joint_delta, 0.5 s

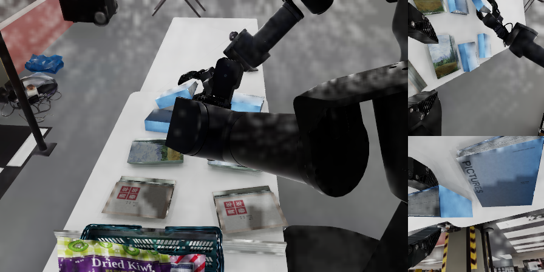R joints 131 -122 -90 -72 -22 23 -21, 555 -520 78, 80 -26 -54, 47 -28 84, 59. L joints 84 140 62 -93 57 -6 -51, 380 -10 281, -33 -73 -60, -91 41 1, 80. Camera 443 616 764, 2 -78 -63, -100 -3 0

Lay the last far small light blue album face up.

R501458513585512469563525 L500500500500500500500501
